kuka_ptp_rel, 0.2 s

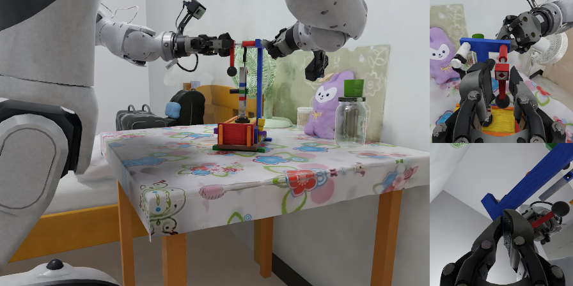R joints -14 -54 2 -62 94 26 58, 493 -31 272, 0 99 -14, -72 -9 -69, 0. L joints 49 -39 -11 -120 38 31 19, 403 24 284, 79 -62 2, -62 -79 6, 17. Camera -22 -813 207, 41 89 -20, 91 -42 0

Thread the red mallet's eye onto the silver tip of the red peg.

L: PTP_REL {A1 -0.57, A2 -1.29, A3 -0.13, A4 1.15, A5 -0.11, A6 -0.10, A7 -0.51}
L: GRIP(2.4)
